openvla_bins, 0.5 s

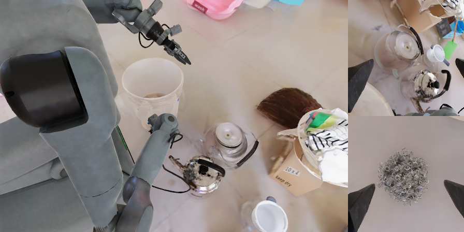R -64 156 956, -10 40 91, 77 -55 33, 85. L 55 -211 719, 74 61 29, 14 28 -95, 93. Camera 913, 0 -58 -82

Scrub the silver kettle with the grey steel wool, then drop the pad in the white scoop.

124 135 144 127 123 124 114 128 128 128 128 128 128 231
